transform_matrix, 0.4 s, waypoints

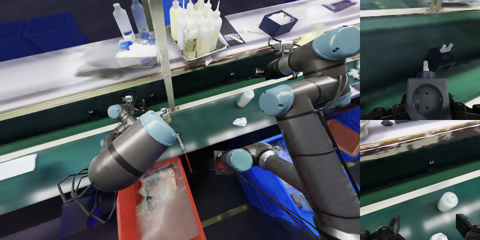R 377 -359 424, 49 1 -87, 2 -100 1, 87. L 388 340 87, 58 -14 -80, -1 -99 17, 58. Camera -67 4 873, 41 4 -91, 4 -100 -2
right matrix: 0.873 0.024 0.487 0.377 0.024 -1.000 0.007 -0.359 0.487 0.006 -0.874 0.424; gripper: 0.087
left matrix: 0.816 -0.007 0.578 0.388 0.090 -0.986 -0.140 0.340 0.571 0.166 -0.804 0.087; gripper: 0.058

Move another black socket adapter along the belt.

left matrix: 0.703 -0.455 0.546 0.465 -0.142 -0.842 -0.520 0.223 0.697 0.288 -0.657 0.099; gripper: 0.019
